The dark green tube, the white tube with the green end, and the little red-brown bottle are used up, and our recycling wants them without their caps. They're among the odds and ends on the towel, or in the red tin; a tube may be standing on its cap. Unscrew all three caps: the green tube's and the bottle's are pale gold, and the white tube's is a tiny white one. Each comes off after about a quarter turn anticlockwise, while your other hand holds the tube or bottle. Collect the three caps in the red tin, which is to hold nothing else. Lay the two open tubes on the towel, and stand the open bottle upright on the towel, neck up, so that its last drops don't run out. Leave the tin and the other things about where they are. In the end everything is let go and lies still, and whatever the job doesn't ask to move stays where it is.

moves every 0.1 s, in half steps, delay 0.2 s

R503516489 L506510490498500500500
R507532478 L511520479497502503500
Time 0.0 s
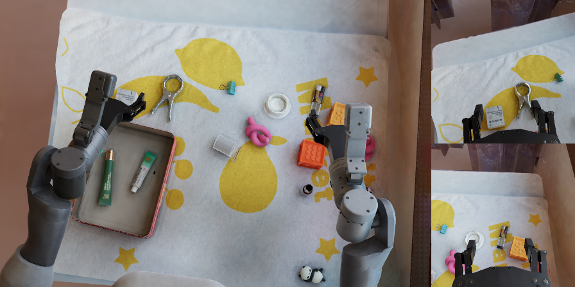C579 R558781325499555584600501501073e566776195 L452789338526559577595498469073e404778222

R508536475502486500460 L518532458486506510464
R505528480506474499460 L521536443477508516464
R513524484503470495471 L522532439475508515475e445474536
R509522485499470494490e579448484 L512530439476508518493
R510514491499480494500 L499522457484504517500
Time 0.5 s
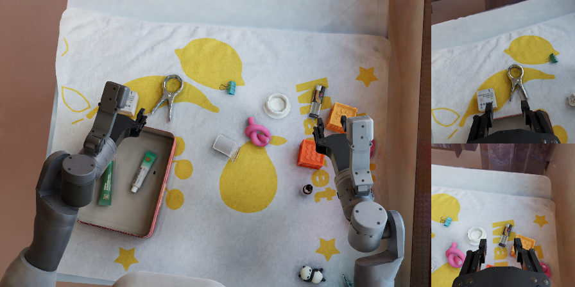C579 R558786321488551585599501514037e574771188 L455796329525569568594500466040e403778222

R509512494497480495500 L501520456485504514500
R502510493495476497500 L504528443480504511500e469478524
R510506498497480495500 L501524454484506510500e471480524
R510500500497480495500 L498526457482504511500
R508500498495476495500 L497534447478502512500
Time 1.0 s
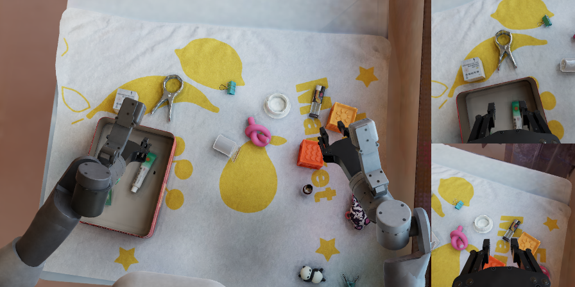C579 R558789319471554579594499535032e588761187 L456803315518583553592504462037e392771229

R510498500495480495500 L501532454482502509500e446450549
R509496502493482496500 L491534463482502511500
R505494503493480496500 L491536465482502511500
R507494504495482495500 L491534471484502510500
R507496504497488497500 L494522483491502506500
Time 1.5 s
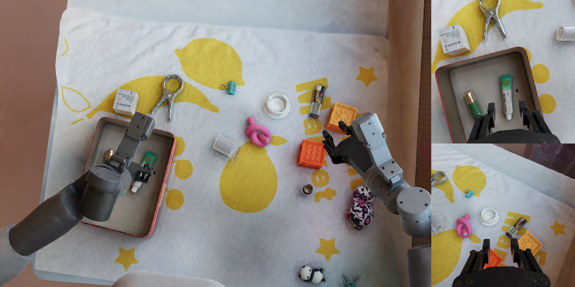C579 R559789318459559569585499552032e597753192 L457811303513592536592503460037e383763238

R505496505498490499500 L494520493493502504500
R505496503496490499500 L496524493490500502500e493482522
R505494503497492497500 L499524494490500502500e493476531
R505494503497494497500 L494518500495500503500
R502498501498494499500 L498514499494500501500
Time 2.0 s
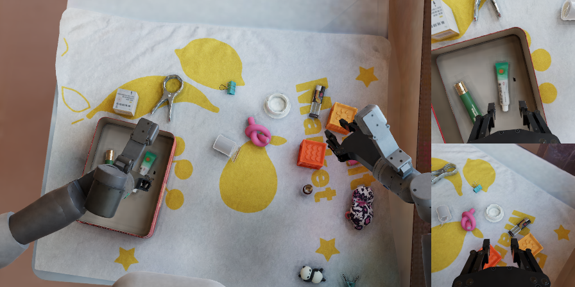C579 R560788318452562562579499562032e602748198 L456818298509596526591502459037e380757246

R505498503498494499500 L500514498494500501500
R503498503498494499500 L500514498494500501500e495476528
R505496503500494498500 L500516498494500501500e492470533
R503496503 L493510504
R502498501 L496504501
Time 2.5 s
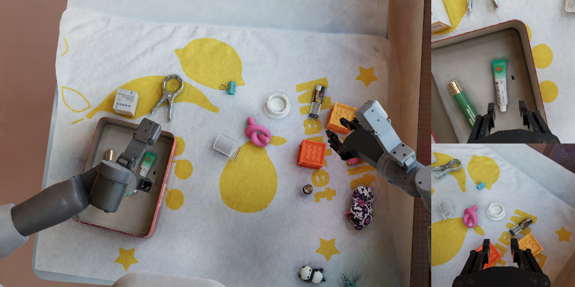C579 R560788319449564557575500566032e603747200 L456822297508597521591501459037e380754250

hold
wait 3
L499530502
L497558505
L499564496
L501554496
